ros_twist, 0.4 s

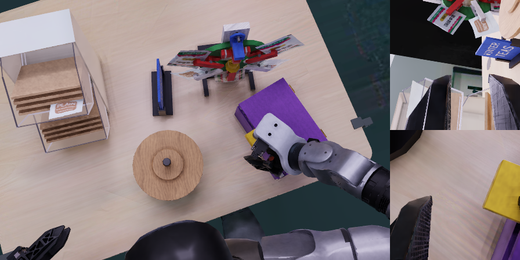R 182 -181 103, 44 45 -78, 57 -81 -15, 45. L 152 192 167, 42 -91 -1, -17 -7 -98, 20. Camera 93 -26 968, 19 -7 -98, -34 -94 0

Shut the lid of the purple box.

right_twist: {linear: {x: 0.001, y: 0.001, z: -0.002}, angular: {x: -0.01, y: 0.01, z: 0.00}}
right_gripper: {position: 0.045}
left_twist: {linear: {x: 0.000, y: 0.000, z: 0.000}, angular: {x: 0.00, y: 0.00, z: 0.00}}
left_gripper: {position: 0.020}
